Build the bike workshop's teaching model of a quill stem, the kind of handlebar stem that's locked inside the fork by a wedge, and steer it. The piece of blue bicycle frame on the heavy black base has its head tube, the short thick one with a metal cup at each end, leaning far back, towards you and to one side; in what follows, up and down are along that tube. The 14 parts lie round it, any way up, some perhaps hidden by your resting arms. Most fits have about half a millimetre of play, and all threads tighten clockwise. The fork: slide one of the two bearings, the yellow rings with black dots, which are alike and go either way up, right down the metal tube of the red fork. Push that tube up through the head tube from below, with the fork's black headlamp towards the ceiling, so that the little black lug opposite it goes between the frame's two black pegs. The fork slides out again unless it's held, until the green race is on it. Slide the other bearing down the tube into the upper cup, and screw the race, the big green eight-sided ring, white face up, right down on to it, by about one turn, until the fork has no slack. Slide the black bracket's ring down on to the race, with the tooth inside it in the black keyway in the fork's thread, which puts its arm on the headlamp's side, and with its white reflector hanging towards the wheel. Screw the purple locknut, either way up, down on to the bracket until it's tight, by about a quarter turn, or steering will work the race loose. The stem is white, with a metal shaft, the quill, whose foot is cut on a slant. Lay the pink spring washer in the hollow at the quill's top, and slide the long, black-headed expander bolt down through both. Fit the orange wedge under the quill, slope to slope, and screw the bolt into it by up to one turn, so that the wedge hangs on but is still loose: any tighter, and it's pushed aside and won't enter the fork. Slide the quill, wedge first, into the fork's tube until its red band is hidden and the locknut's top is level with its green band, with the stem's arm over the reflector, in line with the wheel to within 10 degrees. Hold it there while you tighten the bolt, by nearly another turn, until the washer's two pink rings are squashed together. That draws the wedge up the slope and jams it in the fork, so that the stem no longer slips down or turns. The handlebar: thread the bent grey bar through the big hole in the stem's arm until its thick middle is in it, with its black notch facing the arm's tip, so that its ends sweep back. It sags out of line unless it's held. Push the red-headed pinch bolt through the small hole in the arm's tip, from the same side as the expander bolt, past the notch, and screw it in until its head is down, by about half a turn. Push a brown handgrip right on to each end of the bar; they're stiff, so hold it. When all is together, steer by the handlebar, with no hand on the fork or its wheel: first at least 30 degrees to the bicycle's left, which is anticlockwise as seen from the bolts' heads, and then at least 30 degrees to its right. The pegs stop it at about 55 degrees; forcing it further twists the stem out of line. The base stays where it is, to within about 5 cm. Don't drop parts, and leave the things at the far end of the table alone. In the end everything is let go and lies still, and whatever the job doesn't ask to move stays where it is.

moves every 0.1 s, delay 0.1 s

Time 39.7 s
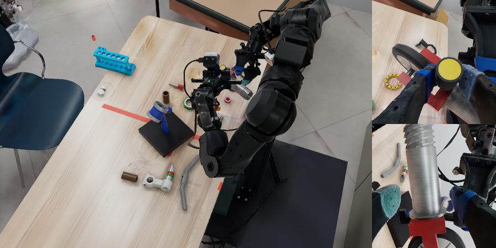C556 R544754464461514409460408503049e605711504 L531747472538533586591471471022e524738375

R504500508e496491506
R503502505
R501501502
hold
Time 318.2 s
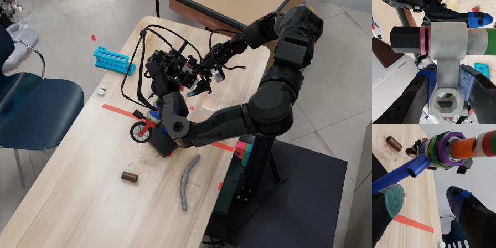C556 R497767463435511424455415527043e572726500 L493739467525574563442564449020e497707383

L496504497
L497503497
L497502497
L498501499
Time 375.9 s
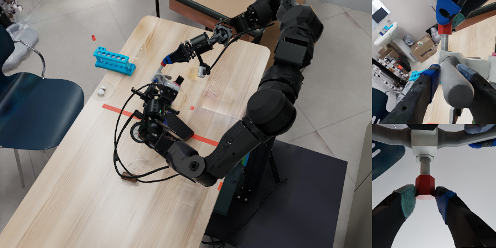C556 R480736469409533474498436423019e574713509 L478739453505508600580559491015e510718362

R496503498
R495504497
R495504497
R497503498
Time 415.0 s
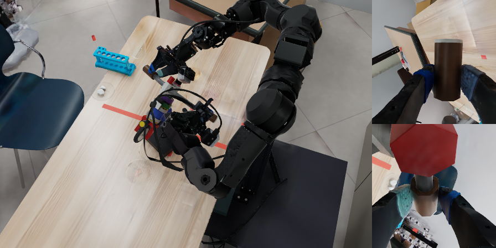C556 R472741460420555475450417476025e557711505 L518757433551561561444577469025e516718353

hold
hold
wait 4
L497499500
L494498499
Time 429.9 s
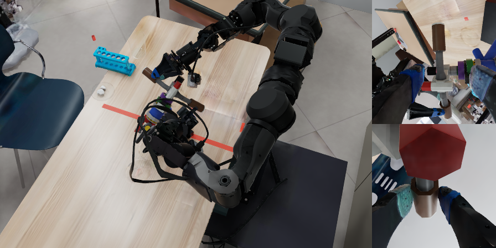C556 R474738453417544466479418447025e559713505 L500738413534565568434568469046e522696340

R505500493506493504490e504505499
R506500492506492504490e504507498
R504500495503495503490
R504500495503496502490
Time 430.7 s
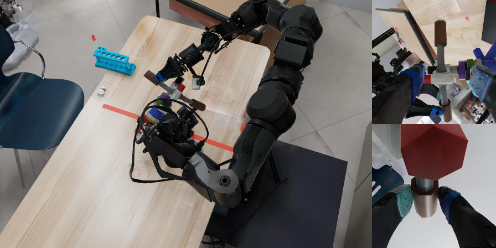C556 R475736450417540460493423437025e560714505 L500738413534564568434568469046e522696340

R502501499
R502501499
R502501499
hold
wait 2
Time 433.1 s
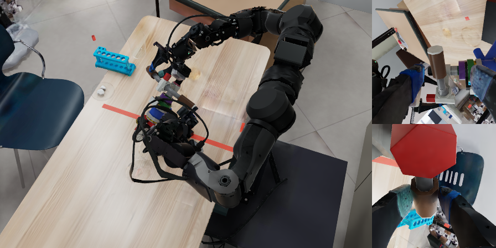C556 R472746465426564480434425505025e558720500 L500738413534564568434568469046e522696340

R502510511490513490490
R502510511490513490490
R503511511489513490490e498494503
R504511511489514490490e498491506
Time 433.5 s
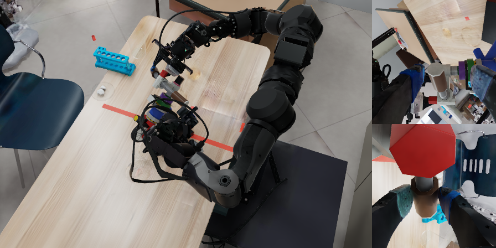C556 R474751468432571482427438529025e558720500 L500738413534564568434568469046e522696340

R506512509490513490490
R506512508491513490490
R507511507490513490490
R507510507490512491490e500497502
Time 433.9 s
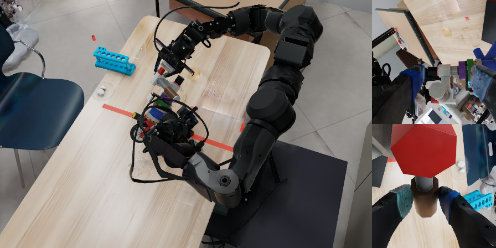C556 R476754471439577482426452547025e558719501 L500738413534564568434568469046e522696340

R504507505494508493490e499494504
R504506503496506494490
R504506504495507495490
R505507503494508494490
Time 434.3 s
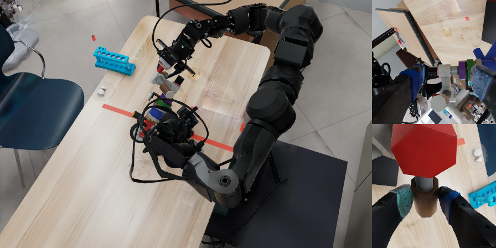C556 R479757472444581481429465561025e558718501 L500738413534564568434568469046e522696340

R504506503495507495490
R504505503496506495490
R504505503496506495490
R502504503497504497490
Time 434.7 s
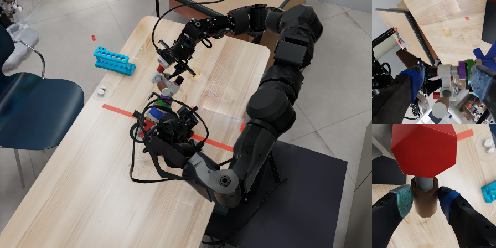C556 R480759472448583479431474568025e558719501 L500738413534564568434568469046e522696340

R501502502
R500501502
hold
hold
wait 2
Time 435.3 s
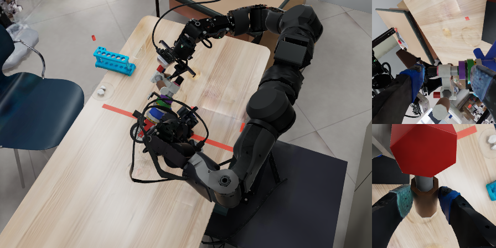C556 R481759472449583479432476570025e559719501 L500738413534564568434568469046e522696340

hold
hold
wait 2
R500500500500500500507
hold
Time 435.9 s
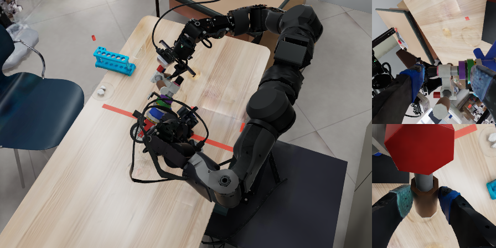C556 R481760473449583479433476570025e559719501 L500738413534564568434568469046e522696340

hold
hold
hold
R500499500500500500517
R500500500500500500517
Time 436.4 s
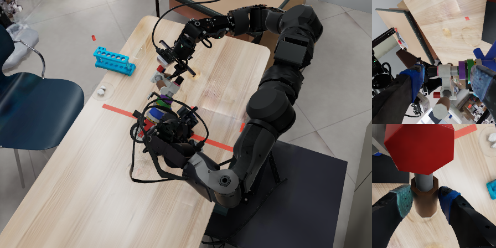C556 R481760473449583479433476570028e559719501 L500738413534564568434568469046e522696340

R500500499500500500510
hold
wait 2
R505494501500500500505
R509487503500500500505
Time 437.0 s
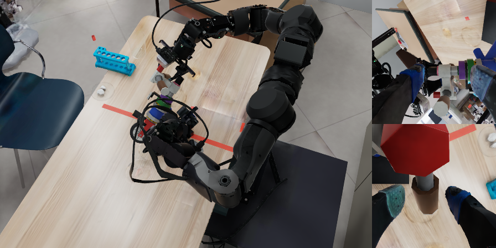C556 R481759472449584479433477570043e560718502 L500738413534564568434568469046e522696340

R515477509
R519470513
R520473519501500501506
R518480520501500502506
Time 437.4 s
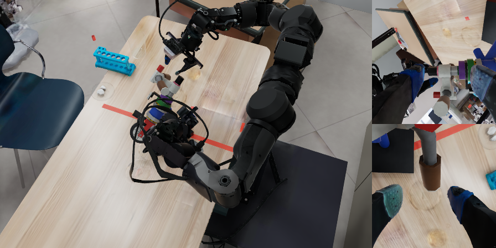C556 R489750477449584478433478571048e565715506 L500738413534564568434568469046e522696340

R517487519
R510492510
R508495507500499500509
R509495508500499500509
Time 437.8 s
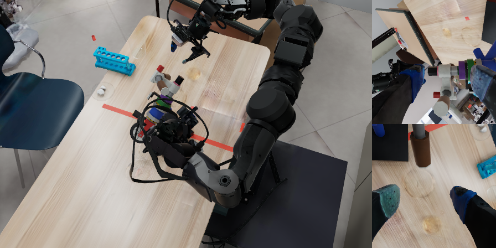C556 R493746482449583480434476571052e571711509 L500738413534564568434568469046e522696340

R509494511501500500505
R507495507
R506495505
R505496505
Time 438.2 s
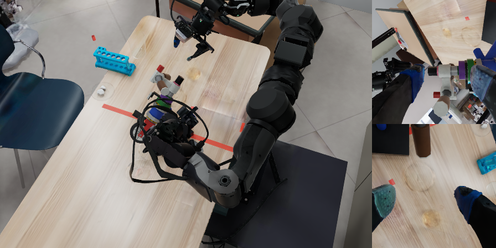C556 R496744485449584480433476570059e574710510 L500738413534564568434568469046e522696340

R505496505
R505496505
R505496505e507490504
R503498503e505492503
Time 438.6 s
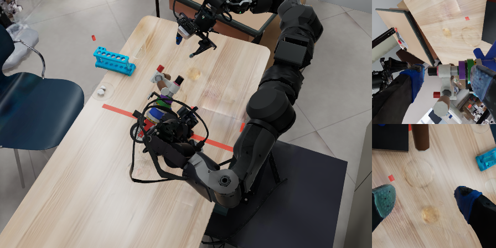C556 R498743487449584480433476570059e576708511 L500738413534564568434568469046e522696340

hold
hold
hold
hold
hold
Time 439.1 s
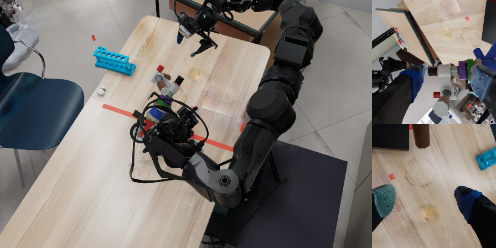C556 R498743488449584480433476570059e577707512 L500738413534564568434568469046e522696340

hold
hold
hold
hold
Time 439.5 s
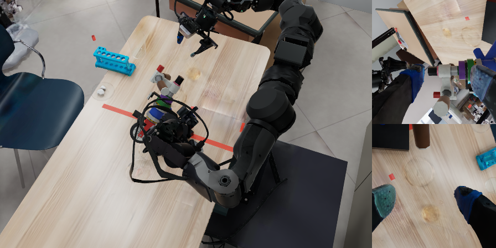C556 R498743488449584480433476570059e577706512 L500738413534564568434568469046e522696340

hold
hold
hold
hold
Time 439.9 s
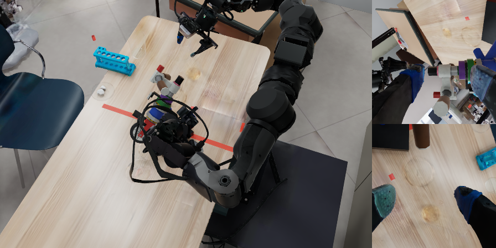C556 R498743488449584480433476570059e577706512 L500738413534564568434568469046e522696340

done
